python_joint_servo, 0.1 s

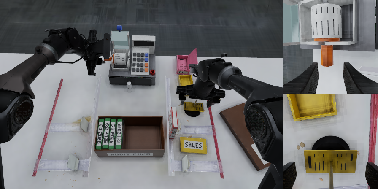R joints 10 116 -74 -1 49 16, 385 -240 55, 1 0 -100, -12 -99 0, 88. L joints -14 128 -110 -16 44 87, 548 112 123, 47 -28 -84, -87 3 -50, 32. Camera 13 -38 692, 54 0 -84, 0 -100 0
right.servo_j([0.168, 2.023, -1.284, -0.018, 0.856, 0.282])
right.gripper.move(0.088)
left.servo_j([-0.239, 2.237, -1.912, -0.282, 0.762, 1.518])
left.gripper.move(0.032)

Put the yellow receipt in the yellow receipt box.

right.servo_j([0.169, 2.059, -1.273, -0.019, 0.823, 0.288])
right.gripper.move(0.089)
